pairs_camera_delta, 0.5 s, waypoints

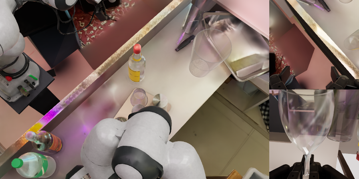R 26 169 1031, 74 -67 9, -66 -70 26, 12. L -114 -332 1074, 30 18 94, 10 97 -21, 86. Camera 1213, 0 -32 -95

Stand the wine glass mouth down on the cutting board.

R: position x=-5 y=+3 z=+32 rotation rx=+0.4 ry=-1.0 rz=-1.5 grip=-11 | L: position x=+0 y=+0 z=+0 grip=+1
